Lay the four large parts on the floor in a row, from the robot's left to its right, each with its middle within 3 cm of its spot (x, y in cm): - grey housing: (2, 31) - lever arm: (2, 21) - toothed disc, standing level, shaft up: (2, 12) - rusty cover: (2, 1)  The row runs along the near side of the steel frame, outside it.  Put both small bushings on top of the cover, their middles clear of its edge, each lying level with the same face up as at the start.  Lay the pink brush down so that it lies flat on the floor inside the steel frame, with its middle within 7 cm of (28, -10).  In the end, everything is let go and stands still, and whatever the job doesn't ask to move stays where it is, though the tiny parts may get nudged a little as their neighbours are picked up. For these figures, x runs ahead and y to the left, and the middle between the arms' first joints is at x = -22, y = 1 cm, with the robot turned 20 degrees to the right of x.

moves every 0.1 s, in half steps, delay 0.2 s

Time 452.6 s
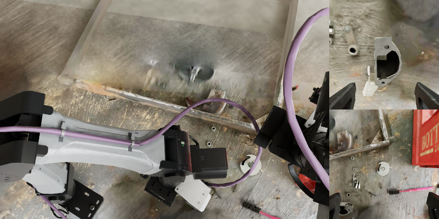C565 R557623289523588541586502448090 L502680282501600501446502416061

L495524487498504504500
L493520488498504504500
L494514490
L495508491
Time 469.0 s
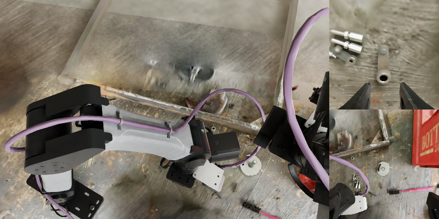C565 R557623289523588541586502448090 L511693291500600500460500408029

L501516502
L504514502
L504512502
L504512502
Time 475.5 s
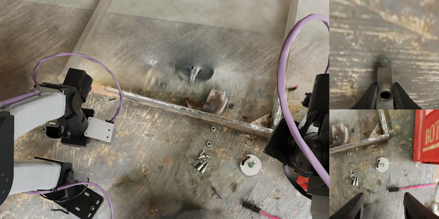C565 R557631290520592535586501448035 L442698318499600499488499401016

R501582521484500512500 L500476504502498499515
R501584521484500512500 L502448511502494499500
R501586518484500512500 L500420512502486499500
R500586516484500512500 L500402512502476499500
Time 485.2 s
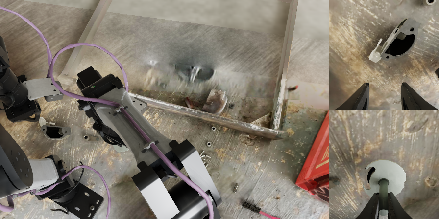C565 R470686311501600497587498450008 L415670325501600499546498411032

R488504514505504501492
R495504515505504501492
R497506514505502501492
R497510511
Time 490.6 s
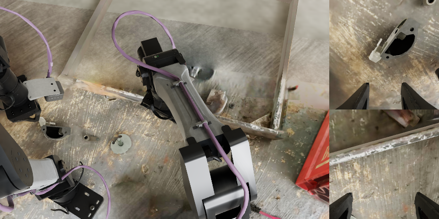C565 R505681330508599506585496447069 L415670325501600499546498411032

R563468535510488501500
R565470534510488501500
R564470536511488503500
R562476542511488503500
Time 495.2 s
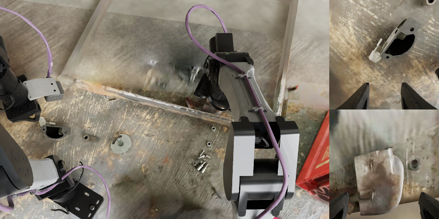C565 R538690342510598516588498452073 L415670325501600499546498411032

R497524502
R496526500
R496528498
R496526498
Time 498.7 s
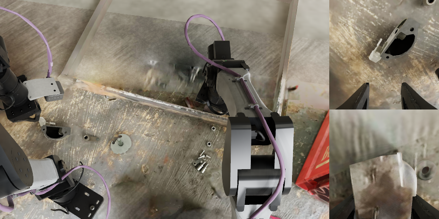C565 R538697343510598517588499452053 L415670325501600499546498411032

R499500498500500500460
R500478512
R500456523
R501426525
R501404518
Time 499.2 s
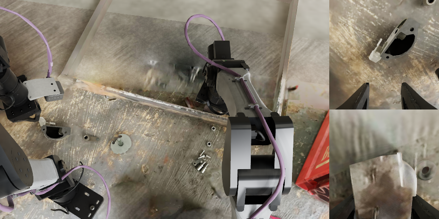C565 R538696343510598515588499452053 L415670325501600499546498411032

R491398493
R480400475
R463408457
R443404452
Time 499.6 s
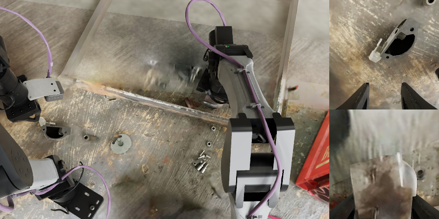C565 R538688345510598515588498453053 L415670325501600499546498411032

R433414447509502499490
R432434441509504499490
R437454442508508498490
R442462446508510498490
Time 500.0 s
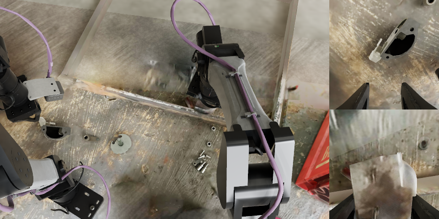C565 R527680336509599514590498456053 L415670325501600499546498411032

R443462452511510498490
R443458455513510499490
R441456456516510500490
R440458454516510500490
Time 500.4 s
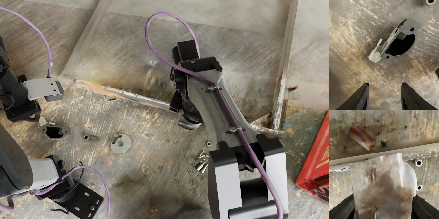C565 R516680326509599511590496456053 L415670325501600499546498411032

R440462454514510501490
R442466453513510499490
R444478457513510499490
R446490458513510499490
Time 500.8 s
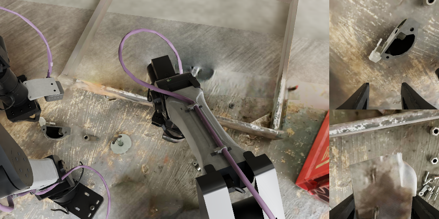C565 R505679316509599512590497456053 L415670325501600499546498411032

R455510464513510502490
R464522475513510502490
R480510493514510501490
R486510508515510502490
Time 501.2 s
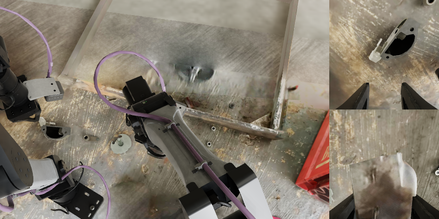C565 R497685306510599511590496456053 L415670325501600499546498411032

R490514515515508502490
R496522512513508502490
R495522510511506498490
R498518513509506499490
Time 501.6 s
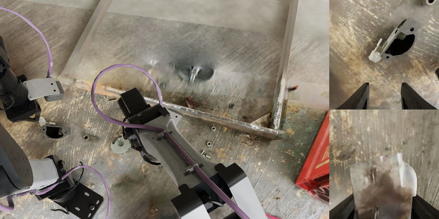C565 R495689306509599513589498454053 L415670325501600499546498411032

R503514512508504498490
R507510512508504498490
R508510514508504498490
R510510513508504498490
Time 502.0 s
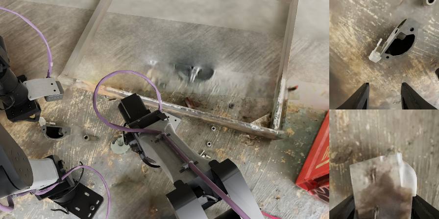C565 R495694306508599515589499454053 L415670325501600499546498411032

R510510513505504497490
R509506511505504497490
R510500513505504497490
R511496510505504497490
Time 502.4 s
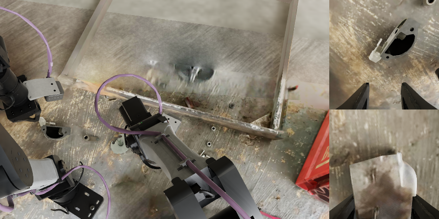C565 R494696306508599515589500454053 L415670325501600499546498411032

R511496510505504497490
R511496507504504495490
R512496509504504495490
R511496507504504495490
R511496507505504497490
R511496507505504497490
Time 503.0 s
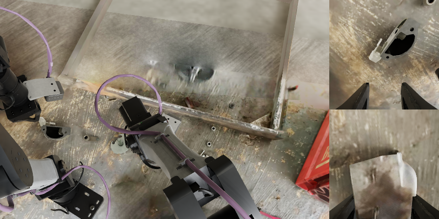C565 R494696306508598516589500454053 L415670325501600499546498411032

R511496507
R512496504
R512496504502504496518
R512496504502504496518
R512496504502504496516
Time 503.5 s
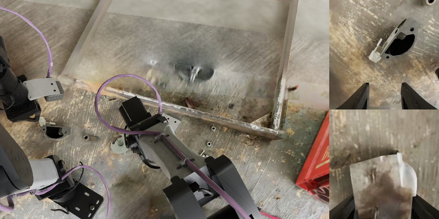C565 R494696306508598516589500454053 L415670325501600499546498411032

R512496504
R512496504
R512496504
R510472508
R507450512502500496500
R520430518506498494500
R532412525511494496500
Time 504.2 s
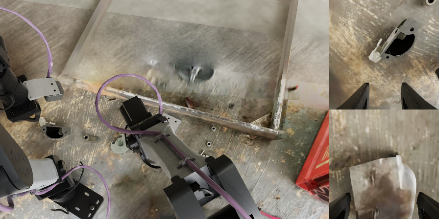C565 R495696306509598515588499453069 L415670325501600499546498411032

R554416531513492495500
R567422534516490495500
R575440539516488495500
R577454538515486493500
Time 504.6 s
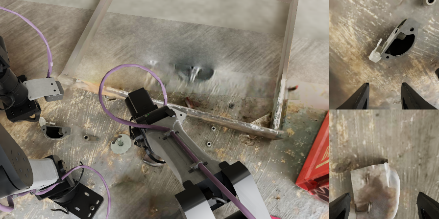C565 R501688310510598518589500455069 L415670325501600499546498411032

R575466536515484493460
R575472536515482493460
R574474542517482494471
R572474546520482495492
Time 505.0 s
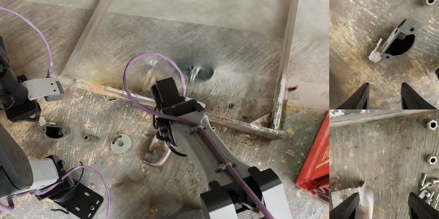C565 R514686314511597521591498459030 L415670325501600499546498411032

R570478547520482495500
R565480545520482498500
R542478538518484499500
R528490535516484500500
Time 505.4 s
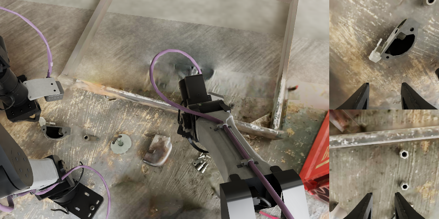C565 R525687318513596525593497463022 L415670325501600499546498411032

R518500529516486500500
R518508526514488501500
R516506523512492500500
R512506523510494501500
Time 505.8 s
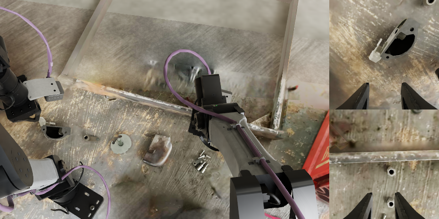C565 R532689321512595530595497469022 L415670325501600499546498411032

R505508520510494501500
R504512514508496502500
R506512510505498501500
R505508513505498501500
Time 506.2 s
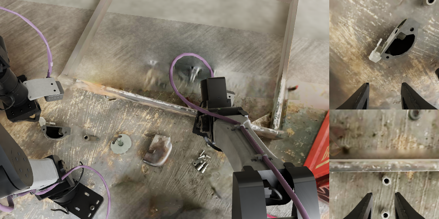C565 R534691322512594532596498471022 L415670325501600499546498411032

R507508515507498503500
R505506513507498503500
R503502510505500501500
R500498512
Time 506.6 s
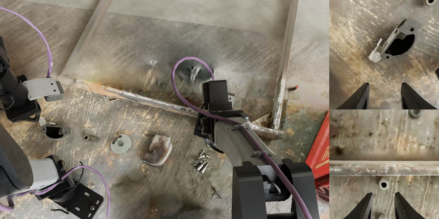C565 R535694322512594532596498471022 L415670325501600499546498411032

R499494510
R499494510
R499494510
R498494508
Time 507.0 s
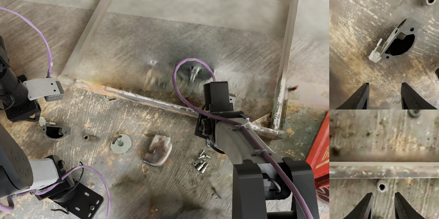C565 R535695322512594533596498471022 L415670325501600499546498411032

R498494508
R498494508
R498494508
R498494508
R500494507
R499494505
R500496504
R499496503
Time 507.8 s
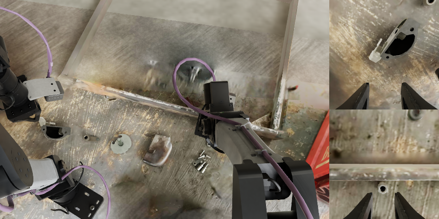C565 R535694323512593534596498471022 L415670325501600499546498411032

R499496503
R499496503
R499496503
R499496503
R499496503
R499496503
R499496503
R499496503
R499496503
R499496503
R499496503
R499504503
R501510502
R501512502
R502518499
R502526496
R503526493
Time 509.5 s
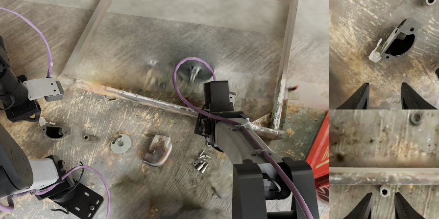C565 R535694325511593536596499471022 L415670325501600499546498411032

R502524492
R503522493
R501520495
R503522493
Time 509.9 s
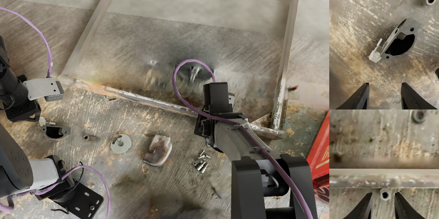C565 R535696325511593536596499471022 L415670325501600499546498411032

R503518493
R502516492
R502514492
R502514492
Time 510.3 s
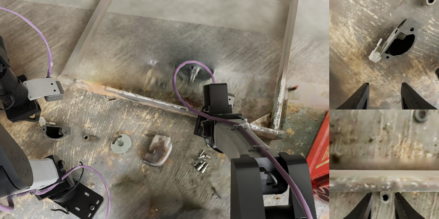C565 R535697325511593536596499471022 L415670325501600499546498411032

R502512492
R502512492
R502512492
R503510493
R503510493
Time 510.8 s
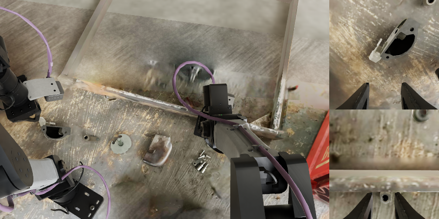C565 R535698324511593536596499471022 L415670325501600499546498411032

R503510493
R503508493
R503508493
R503508493
R503508493
R503508493
R501508495
R502506496
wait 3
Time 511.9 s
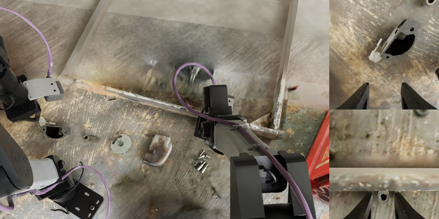C565 R535699324512593535596499471022 L415670325501600499546498411032

R500500500500498500477
R500500500500498500477
R500500500500500500490
R500500500500500500490
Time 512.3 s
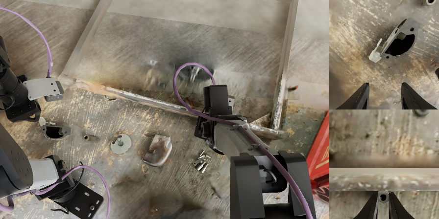C565 R535699324511593535596499471011 L415670325501600499546498411032

R500500500500500500490
R499478503500504500490
R500454507500506500490
R489430504500518500490
R479408503503530501490
R462404495504540500490
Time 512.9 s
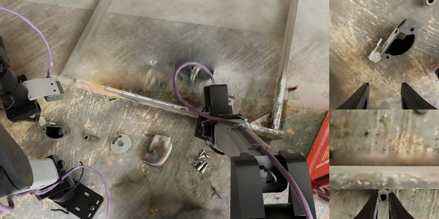C565 R535698323512594532595498470011 L415670325501600499546498411032

R446412484504544500490
R434436472503548498490
R434452465502550499490
R437462465503554498490
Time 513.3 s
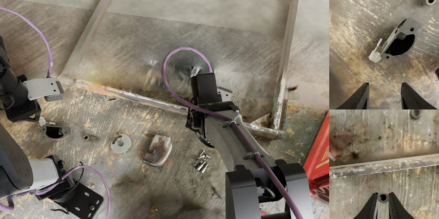C565 R526687323516594531589499455011 L415670325501600499546498411032

R438464470505556497490
R439470472505556497490
R437480468502556496490
R439490464501556495490
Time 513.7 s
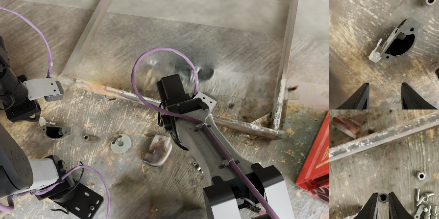C565 R513684319521594528578501438011 L415670325501600499546498411032

R441492461499556494490
R441490461500554493490
R447488462500552493490
R467488468501542490490
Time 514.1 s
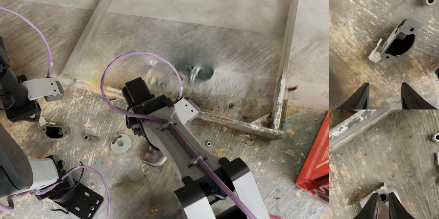C565 R500684315525594522563501422011 L415670325501600499546498411032

R481500472499536491490
R493510476499530491490
R492516479501524490490
R495508484501516490490
